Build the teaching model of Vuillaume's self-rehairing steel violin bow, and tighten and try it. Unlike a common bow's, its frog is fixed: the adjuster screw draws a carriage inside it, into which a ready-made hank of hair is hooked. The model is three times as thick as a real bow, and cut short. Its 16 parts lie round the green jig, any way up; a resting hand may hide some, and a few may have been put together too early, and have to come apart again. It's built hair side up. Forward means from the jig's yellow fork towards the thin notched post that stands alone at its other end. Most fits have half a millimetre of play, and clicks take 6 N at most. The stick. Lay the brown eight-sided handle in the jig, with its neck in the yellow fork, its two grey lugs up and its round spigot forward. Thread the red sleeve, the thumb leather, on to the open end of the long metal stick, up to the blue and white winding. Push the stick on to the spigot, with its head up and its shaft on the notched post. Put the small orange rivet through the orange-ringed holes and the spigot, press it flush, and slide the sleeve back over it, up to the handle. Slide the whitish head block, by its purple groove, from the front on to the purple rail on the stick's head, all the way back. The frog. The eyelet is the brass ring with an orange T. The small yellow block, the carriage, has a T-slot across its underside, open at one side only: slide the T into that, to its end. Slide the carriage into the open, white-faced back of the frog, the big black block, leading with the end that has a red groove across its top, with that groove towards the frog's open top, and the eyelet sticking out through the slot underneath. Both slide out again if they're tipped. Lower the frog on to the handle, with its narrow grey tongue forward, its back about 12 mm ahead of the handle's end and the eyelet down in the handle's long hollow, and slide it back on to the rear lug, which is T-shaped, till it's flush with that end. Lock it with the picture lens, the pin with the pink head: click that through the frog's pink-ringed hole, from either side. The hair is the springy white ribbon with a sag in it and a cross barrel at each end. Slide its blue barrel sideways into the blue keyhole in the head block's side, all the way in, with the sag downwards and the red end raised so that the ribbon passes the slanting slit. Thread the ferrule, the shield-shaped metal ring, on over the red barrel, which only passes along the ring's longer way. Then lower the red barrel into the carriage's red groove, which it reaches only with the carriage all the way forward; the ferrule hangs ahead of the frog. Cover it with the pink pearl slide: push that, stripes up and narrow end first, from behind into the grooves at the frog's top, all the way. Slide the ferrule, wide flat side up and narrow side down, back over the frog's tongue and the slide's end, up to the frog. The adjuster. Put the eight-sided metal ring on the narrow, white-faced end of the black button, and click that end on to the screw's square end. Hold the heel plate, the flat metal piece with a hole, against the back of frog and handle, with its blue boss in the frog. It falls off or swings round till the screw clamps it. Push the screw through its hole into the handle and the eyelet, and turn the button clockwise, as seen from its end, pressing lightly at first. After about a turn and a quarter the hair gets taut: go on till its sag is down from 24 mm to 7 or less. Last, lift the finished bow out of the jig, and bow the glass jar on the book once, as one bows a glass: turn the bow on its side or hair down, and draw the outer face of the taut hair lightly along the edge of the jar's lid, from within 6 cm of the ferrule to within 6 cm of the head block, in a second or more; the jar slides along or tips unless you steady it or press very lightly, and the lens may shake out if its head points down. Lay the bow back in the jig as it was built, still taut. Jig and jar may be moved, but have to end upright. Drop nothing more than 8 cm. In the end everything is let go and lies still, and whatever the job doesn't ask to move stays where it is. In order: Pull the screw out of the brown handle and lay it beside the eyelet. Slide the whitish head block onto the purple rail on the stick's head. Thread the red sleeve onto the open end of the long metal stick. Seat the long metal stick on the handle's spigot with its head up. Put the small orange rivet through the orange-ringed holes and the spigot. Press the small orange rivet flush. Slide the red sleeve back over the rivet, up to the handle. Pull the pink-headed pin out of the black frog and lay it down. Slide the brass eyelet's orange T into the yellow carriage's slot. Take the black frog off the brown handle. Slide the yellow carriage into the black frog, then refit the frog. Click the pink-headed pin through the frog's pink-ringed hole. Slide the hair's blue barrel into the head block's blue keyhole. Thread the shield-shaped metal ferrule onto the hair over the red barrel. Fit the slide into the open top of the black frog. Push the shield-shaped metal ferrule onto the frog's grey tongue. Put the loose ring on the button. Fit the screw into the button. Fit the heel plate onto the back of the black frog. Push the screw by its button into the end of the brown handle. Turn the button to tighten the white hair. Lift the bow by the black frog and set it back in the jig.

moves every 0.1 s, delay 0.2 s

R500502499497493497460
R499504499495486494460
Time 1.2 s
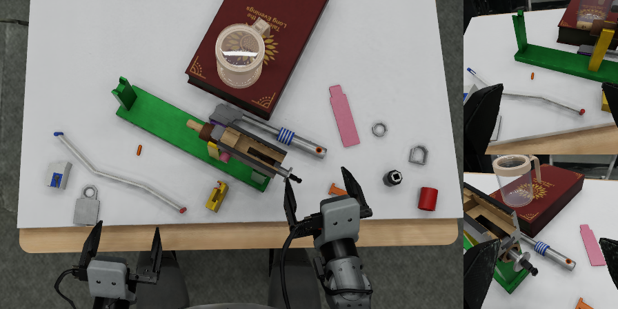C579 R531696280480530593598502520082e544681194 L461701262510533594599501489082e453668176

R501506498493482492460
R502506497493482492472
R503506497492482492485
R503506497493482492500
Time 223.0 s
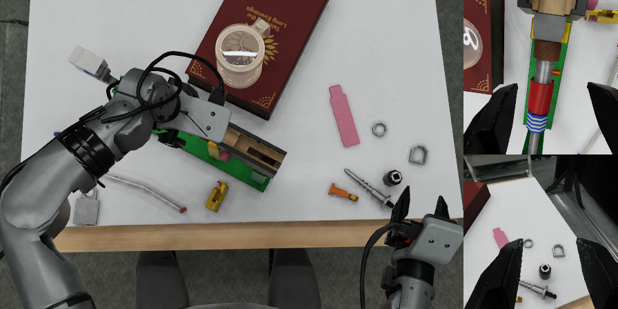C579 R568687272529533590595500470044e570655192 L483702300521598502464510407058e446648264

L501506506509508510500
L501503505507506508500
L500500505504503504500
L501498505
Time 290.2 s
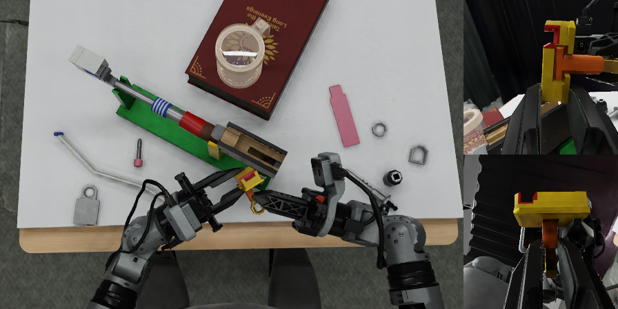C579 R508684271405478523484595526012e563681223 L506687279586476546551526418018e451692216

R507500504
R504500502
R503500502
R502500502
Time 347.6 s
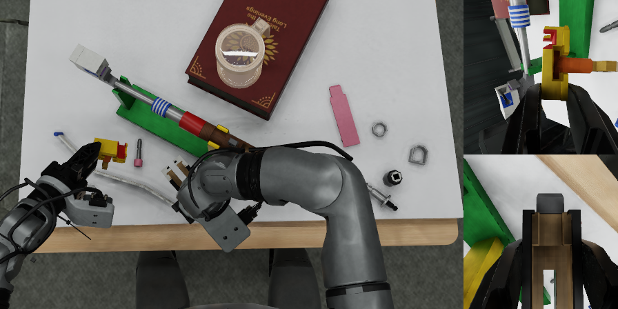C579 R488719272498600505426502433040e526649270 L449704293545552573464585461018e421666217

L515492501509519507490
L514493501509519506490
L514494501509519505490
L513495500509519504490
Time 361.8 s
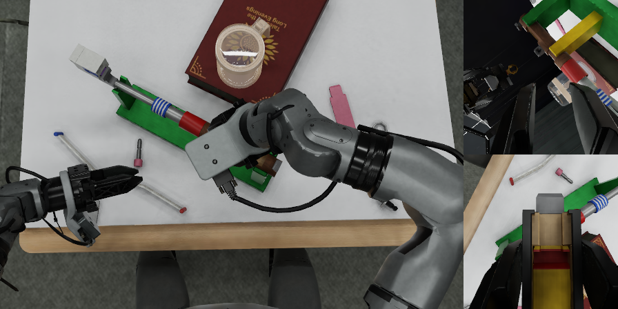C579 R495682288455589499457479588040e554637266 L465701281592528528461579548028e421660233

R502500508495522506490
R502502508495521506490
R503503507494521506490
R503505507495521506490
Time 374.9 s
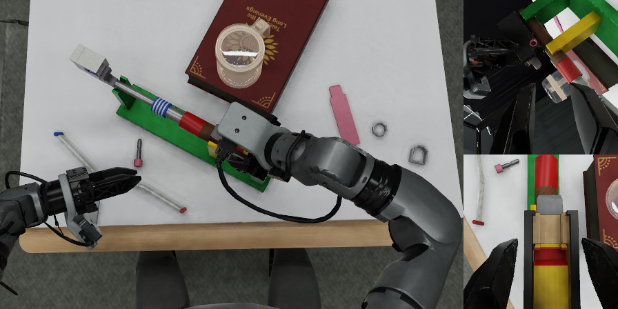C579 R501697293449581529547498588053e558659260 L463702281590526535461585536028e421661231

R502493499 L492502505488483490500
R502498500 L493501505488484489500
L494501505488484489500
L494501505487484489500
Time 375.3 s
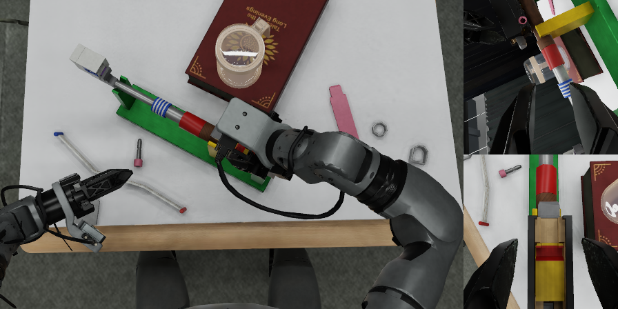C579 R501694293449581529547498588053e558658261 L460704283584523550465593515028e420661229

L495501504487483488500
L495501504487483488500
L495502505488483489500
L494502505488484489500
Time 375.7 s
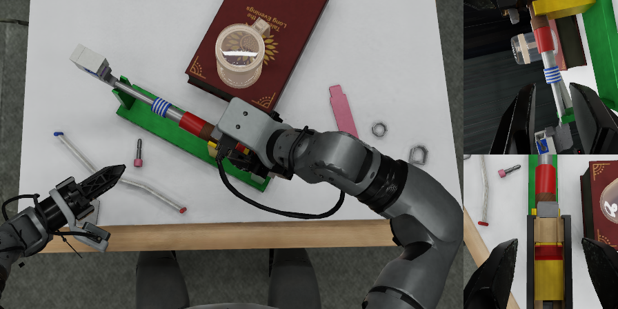C579 R501694293449581529547498588053e558657261 L457706284575523563476597493028e420662226

L494502505488484489500
Re502495501 L495502504488483489500
Re502494501 L495503504488483489500
R499502499 L496503504488483489500
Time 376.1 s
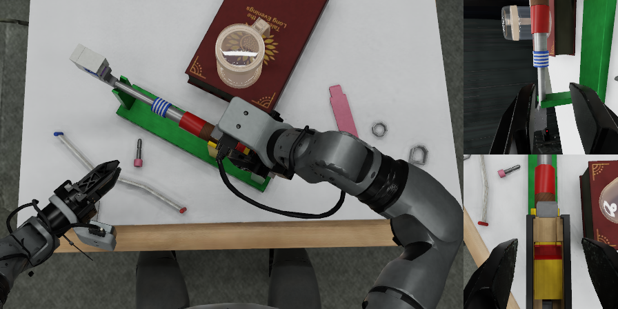C579 R501694293449581529547498588053e558657261 L455707286565525572489597477028e420662224

R499504498 L496503504488483489500
R500502499 L497504503487483489500
R500502499 L497504503487484489500
R500502499 L497505502487484489500
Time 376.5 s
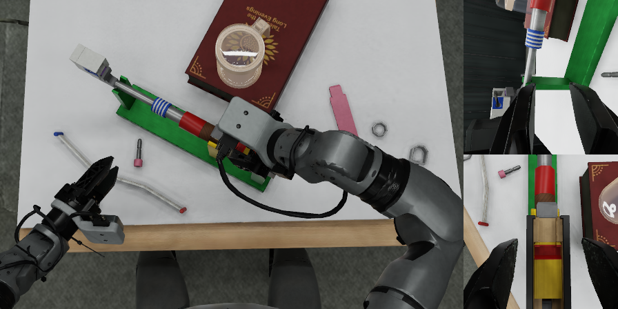C579 R501693293449581529547498588053e559656261 L452709287550530581509591460028e420662221

L497505502487484489500
R500502500 L498506501487483489500
R500502499 L499506501487483489500
R500502500 L500507500487483489500
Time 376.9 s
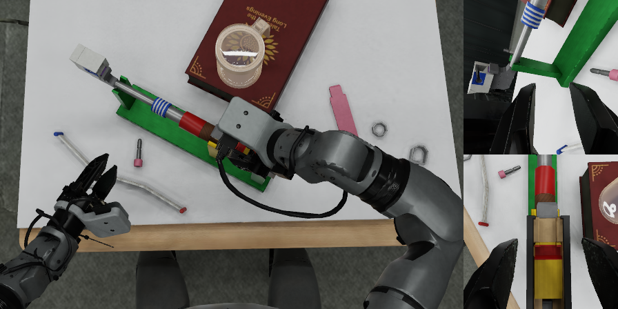C579 R501693293449581529547498588053e559656261 L451711288539537584526583451028e419662220

L502508500487484488500
R500502499 L502508500487484488500
L503508500487484489500
L504508500488484489500
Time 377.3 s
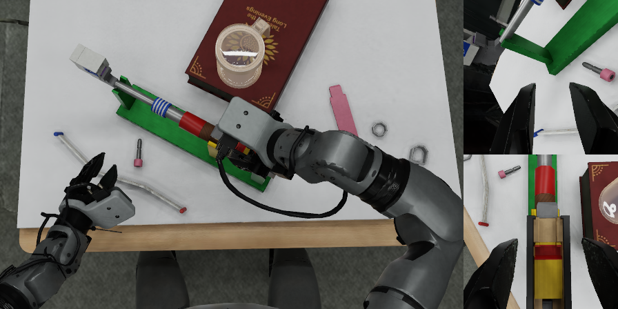C579 R501693293449581529547498588053e559656261 L449713289526546585547571447028e420663219

L504508499488484489500
L504508499487484489500
L504508499487484489500
L506509498487484489500
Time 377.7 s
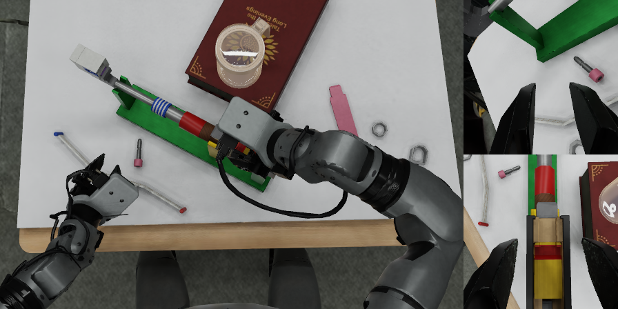C579 R501694293449581529547498588053e559656261 L449717289513558580567554450028e421666221

L506509498488484489500
L506509498488485489500
L506509498488485490500
L506510498487484490500
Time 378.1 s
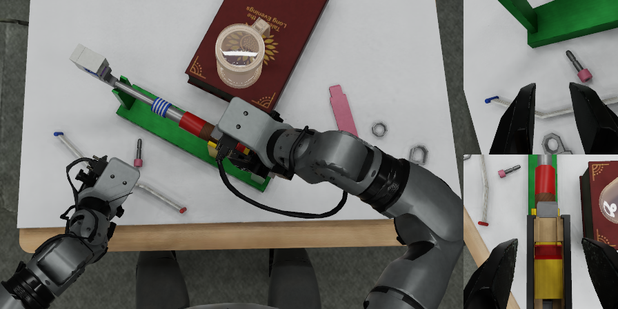C579 R501694293449581529547498588053e559656261 L450720289506569572583537458028e424671224

L506511498487484490500
L506512498487484490500
L506512497487484490500
L507511497488484491500
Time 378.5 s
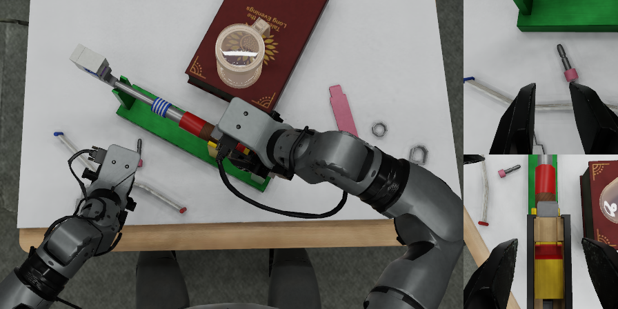C579 R501694293449581529547498588053e559656261 L452724289501579562593521471028e428676227

L507510497489486492500
L507508498491489493500e507504510
L506507499493491494500e505502508
L508507498494492494500
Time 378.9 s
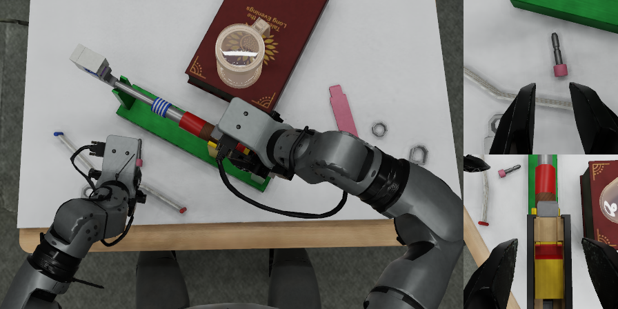C579 R501694293449581529547498588053e559656261 L454728288499586550599509486028e433680231

L509507498494492494500
L509505500495493494500
L506502500497496496500
L505500500499499498500
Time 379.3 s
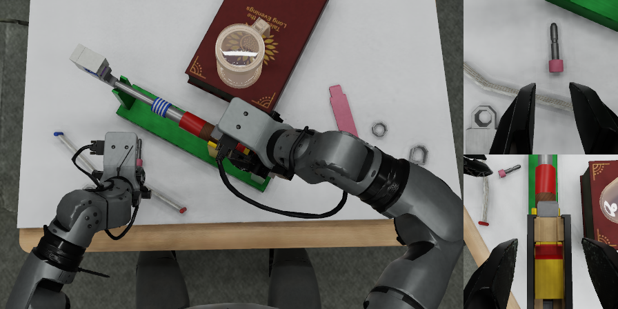C579 R501694293449581529547498588053e559656261 L456730287499590543600503496028e435681233

L505499501
L505499501
L505499502
L505498502
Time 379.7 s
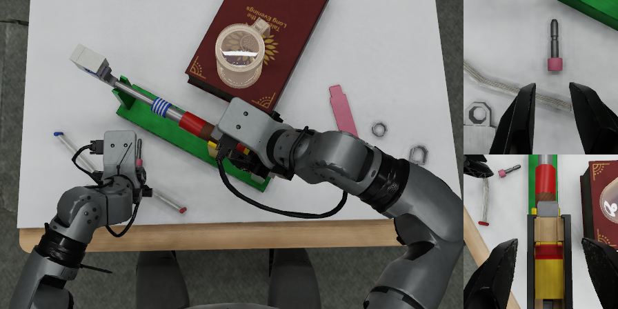C579 R501694293449581529547498588053e559656261 L456731287499591542600502498028e435681233

L505498502
L505498501
L506498501
L506498501
L506498501
L506498501
L506498501
L505499501
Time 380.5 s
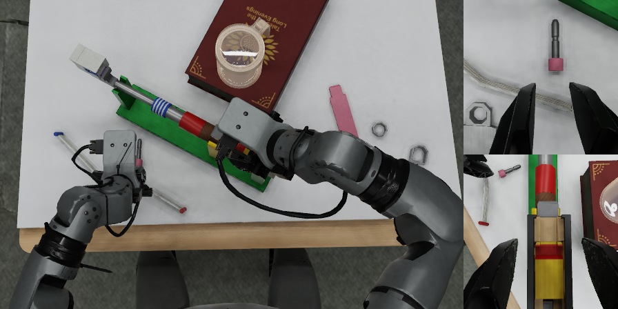C579 R501694293449581529547498588053e559656261 L456731287499591541600502498028e435681233

L503499501
hold
hold
L501507504
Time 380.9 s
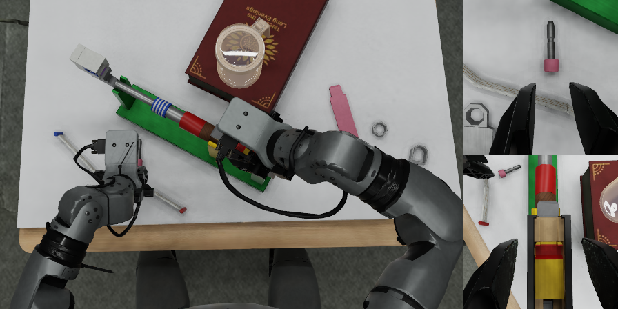C579 R501694293449581529547498588053e559656261 L456731287500591542600501498028e436681234

L501513507
L498516508
L497514506500499501500
L498510504
L498508503
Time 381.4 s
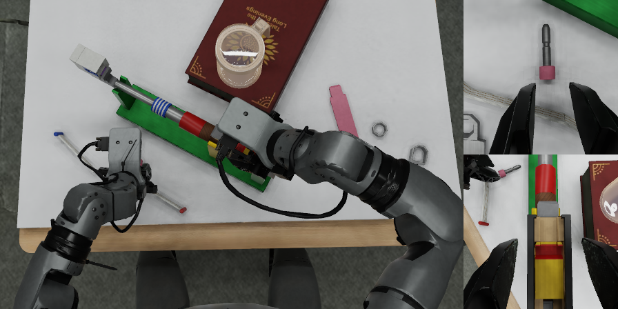C579 R501694293449581529547498588053e559656261 L458734289502591542600500497028e437682235

L498508504
L498508504
L499508504
L498507504
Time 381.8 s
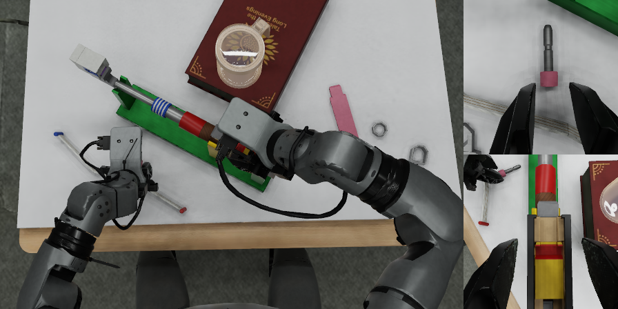C579 R501694293449581529547498588053e559656261 L457737290501591542600499498028e438682236

L498506503
L498504502
L499502501
L499501502500500501473
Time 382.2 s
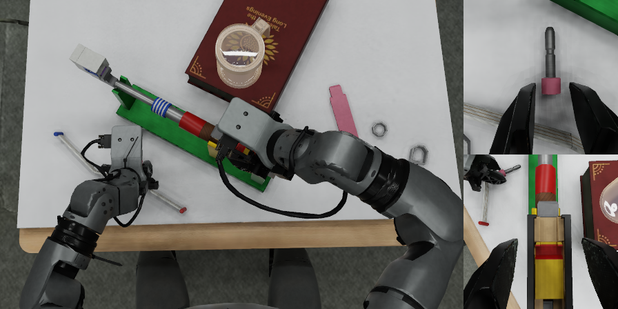C579 R501694293449581529547498588053e559656261 L457739291501591542600500498028e439682237

L499500502501500501473
L500501501500500501487
L500501500500500501487
L499501500500500500487
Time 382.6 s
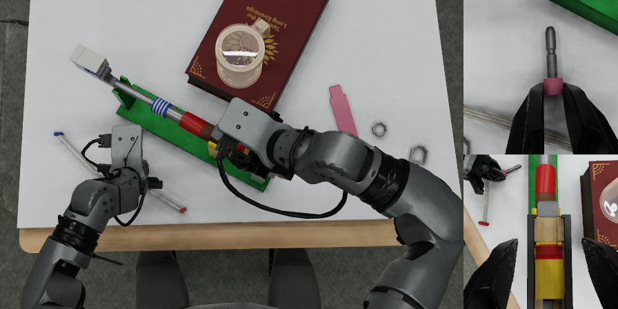C579 R501694293449581529547498588053e559656261 L457739291501591542600500498015e439682237

hold
hold
L498501500
L497501500
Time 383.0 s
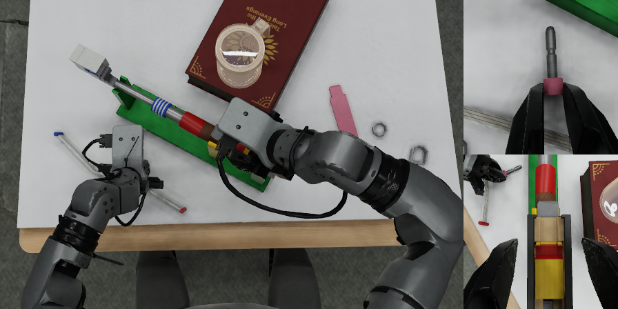C579 R501694293449581529547498588053e559656260 L458739291502591542600499498015e439682237

L497501500
L498500500
L498500500
L497501500
L498501500
L498501500
L498501500
L497501500
L498500500
L498501500
L498501500
L498500500
L498501500
L498501500
L498500500
L498501500
L498501500
L498501500
L498501500
L498500500
L498500499
R511497498507504502500 L498488499
R522493497513508504500 L499476499
R525487494517511507500 L498473500499503492490
R521482495519511508500 L496478500498507484490
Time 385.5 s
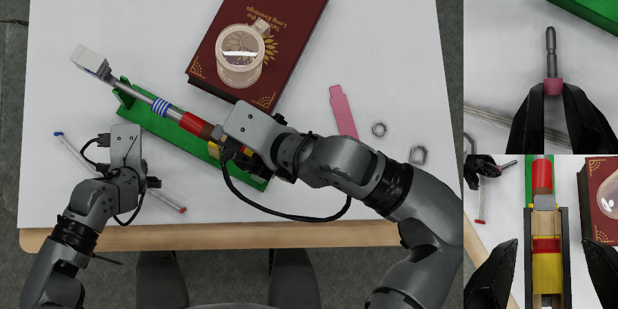C579 R506695292451579536552494585053e563657256 L456736292500591542600501498015e437681237

R518483494518513509500 L497480499497508480490
R516483496518515509500 L504479496497508478490
R517483498518516509500 L511478492496508478490
R519483498517516508500 L514476490497508478490
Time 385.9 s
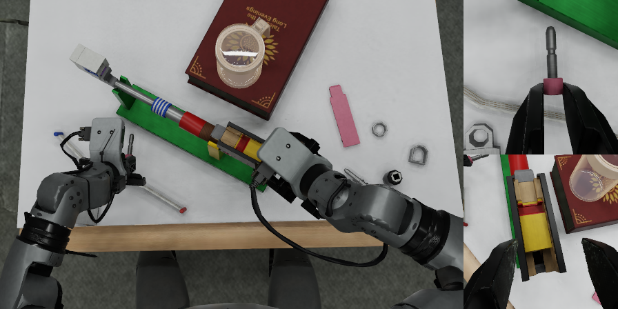C579 R514693289452569554564485575053e572659245 L455730291518590539598484491015e432676237

R522483496517516508500 L520475489497508477490
R523483495516517509500 L523474487497507477490
R525482494516517509500 L530474486497508477490
R525481494517517509500 L533474485497508478490
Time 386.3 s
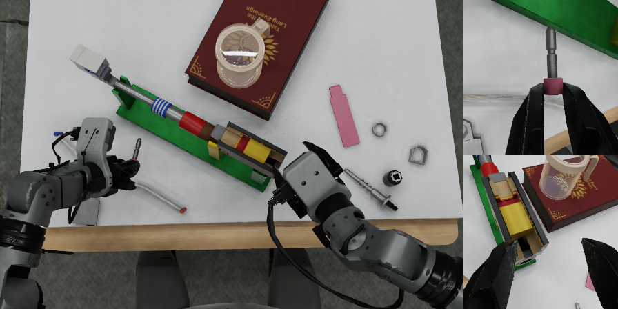C579 R523690285462553576582481554053e577660229 L460721287547583531588456483015e428672236

R527482493516516508500 L536476486497508479490
R527483492515515508500 L537478486497507479490
R518486495511510506500 L528484491498505484490
R520487494510510506500 L530486492498505485490
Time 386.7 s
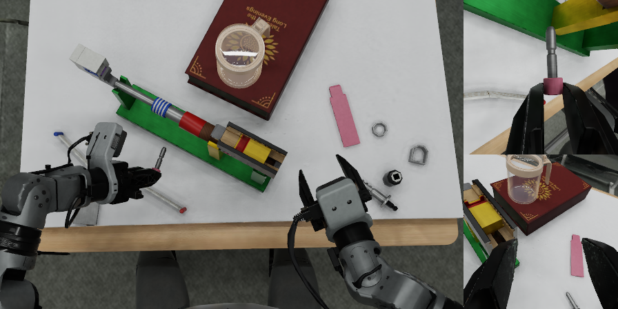C579 R533687282476537590593483532053e578658215 L472714282569569522573435478015e428672235

R525491491508513507500e498488479 L534486493497506484490
R523494490506511506500e499488483 L531488494498505485490
R523492491506511506500 L531491495497505485490
R528494487505513507500 L535492496497505484490
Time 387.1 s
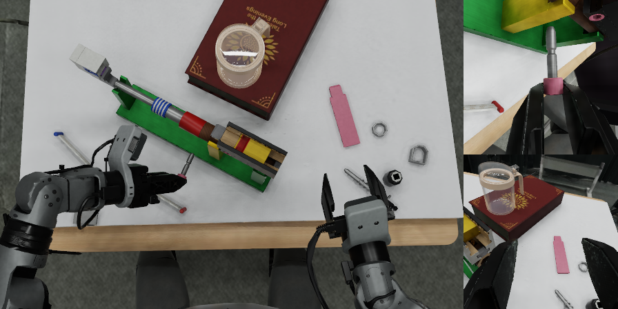C579 R542683279487526596598488516053e577655206 L483710279581557515559423475015e431675236

R526496488504512506500 L531494498498505487490
R528496489503513506500 L516497500499502493490
R530498488501514506500 L505499501
R527500489500512506500 L502499501
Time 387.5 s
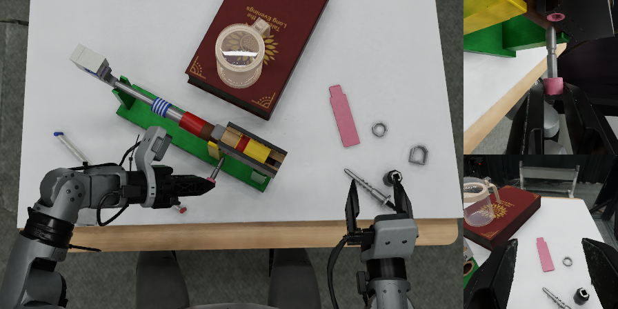C579 R550682276500522598600494502053e576652201 L493708278589545509546415475015e434677238

R524502491499512505500 L502498500
R521505493497511504500 L502498501
R520507492495511504500e501493500 L501498501
R517507493495510503500e502493502 L501498500
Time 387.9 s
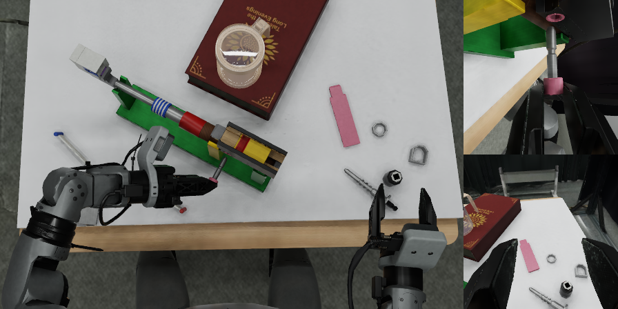C579 R559681273513520597599500487053e575649198 L493708278589544509545414475015e434677239

R513509495495508502500 L501498500
R509510497494506501500 L501498501
R507511498493504500500 L501498501
R506512497492504500500 L501498501
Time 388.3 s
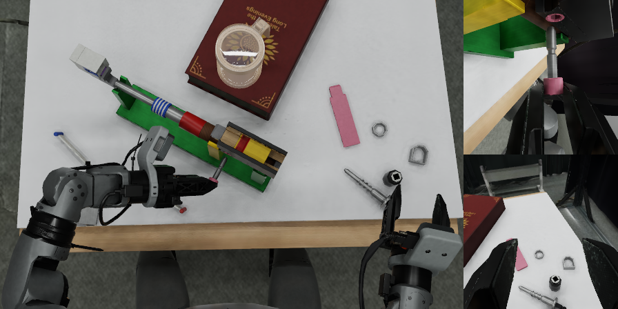C579 R565683273524524594597503475053e575648198 L493708278589544509545414475015e434677239

R506511498493504500500 L501498501
R505511498494503500500 L501498501
R503509497495502500500 L501498500
R502507496496501500500e502496504
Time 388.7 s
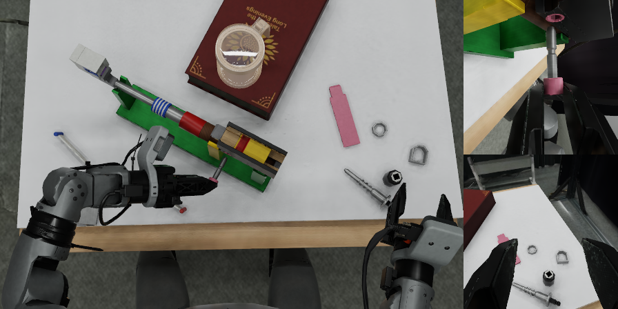C579 R567685273528530591596502471053e576648200 L493708278589544509545414475015e434677239

R501506496496500500500e502495504
R500505496
R500505495
R500505495
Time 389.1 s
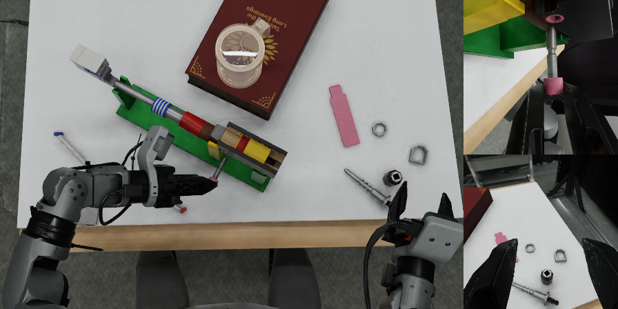C579 R568686273528531591595501470053e577648201 L493708278589544509545414475014e434677239

R500505495
R500505495
R500505495
R500505495
R499503497
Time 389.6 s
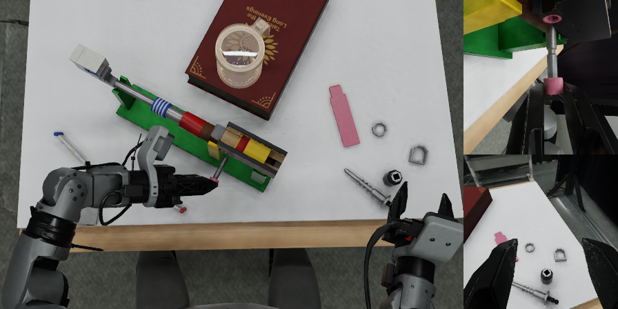C579 R568686273529532590595501470053e577648201 L493707278590544509544414475014e434677239

R499502498
hold
hold
hold
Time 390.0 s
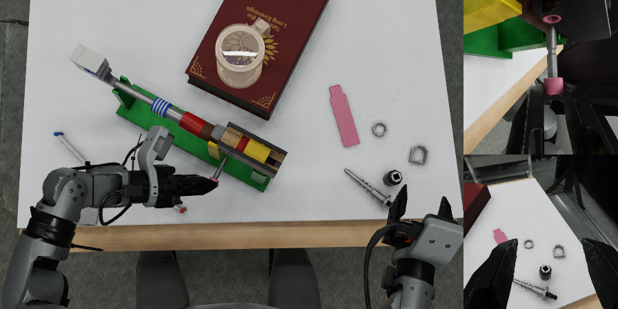C579 R568687272528533590595500470053e577648201 L494707278590543509544414475014e434677239

L500500501
L501500502
L501500502501500499490
L500500503
L499501502
L499503501
L499502501
L499502501
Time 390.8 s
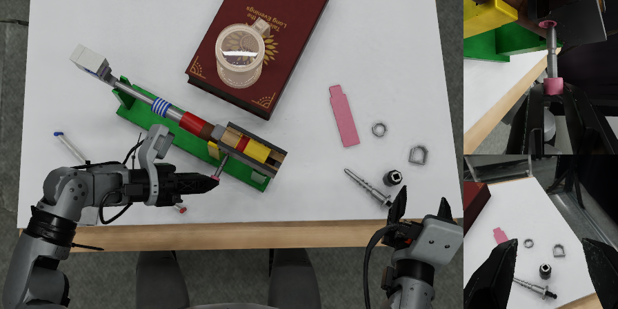C579 R568687272528533590595500470053e577648201 L494707278590542510543413474014e435677239

L499502501
L499502501
L499502500
L499502500
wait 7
L501500503
